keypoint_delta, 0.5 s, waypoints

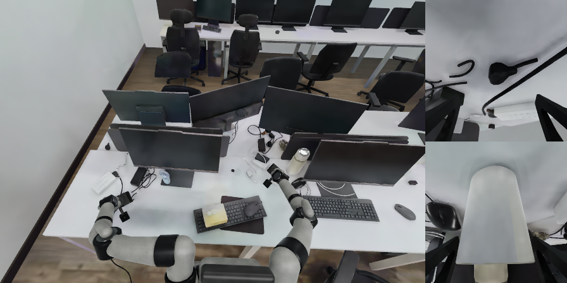R 476 1089 641, 48 79 38, -61 -1 79, 84. L -504 1103 446, -23 90 37, -84 1 -55, 85. Camera 1176, 2 77 64, 100 -3 0

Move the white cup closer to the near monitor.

R500502499494500509507501491 L499500500497500497504500502
